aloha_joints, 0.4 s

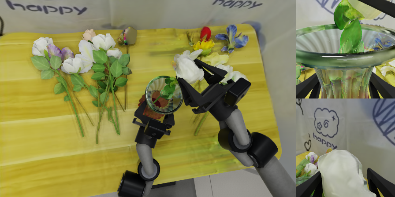R joints 5 23 -28 -123 13 13 -1, 520 19 260, 83 56 0, 56 -83 1, 58. L joints 18 37 -21 -119 16 -8 0, 475 76 159, 89 -46 0, -46 -89 0, 62. Camera 409 187 658, 14 -15 -98, -13 -98 13
[0.308, 0.639, -0.362, -2.083, 0.279, -0.143, 0.000, 0.69, 0.082, 0.401, -0.482, -2.154, 0.224, 0.227, -0.026, 0.65]

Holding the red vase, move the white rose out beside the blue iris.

[0.308, 0.639, -0.362, -2.083, 0.279, -0.143, 0.000, 0.62, 0.016, 0.378, -0.440, -2.247, 0.322, 0.428, 0.027, 0.56]
